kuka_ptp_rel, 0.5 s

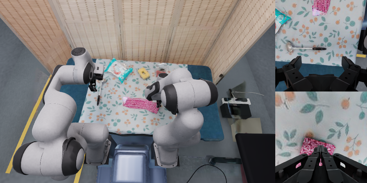R joints 3 3 6 -161 4 148 51, 301 -196 48, -26 1 -97, -97 2 26, 1. L joints -1 -42 1 -154 -1 114 45, 330 249 315, 2 -2 -100, -100 -1 -2, 85. Camera -179 -42 1205, 46 1 -89, 3 -100 0

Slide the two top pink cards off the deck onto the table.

R: PTP_REL {A1 0.03, A2 3.12, A3 -0.11, A4 0.46, A5 -0.31, A6 2.64, A7 0.15}
R: GRIP(0.0)
